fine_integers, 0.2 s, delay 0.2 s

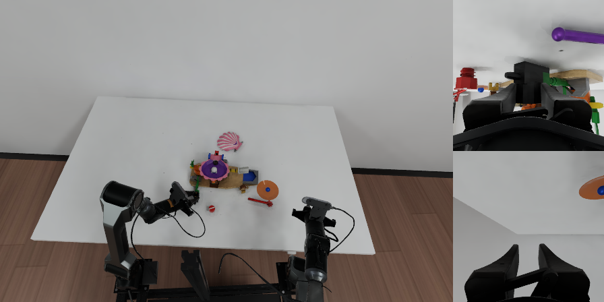R 207 -362 175, 77 -26 -58, 29 96 -5, 23. L 303 97 40, 55 -66 -51, 77 64 0, 30. Camera -156 -22 1053, 57 -2 -82, 1 -100 3
20654,-36236,17527,2876,21784,-2236,2312,30311,9731,4046,9167,19508,-5151,2955

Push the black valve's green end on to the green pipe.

20661,-36254,17510,2870,21779,-2240,2298,29924,10236,4076,9020,19454,-5068,1912
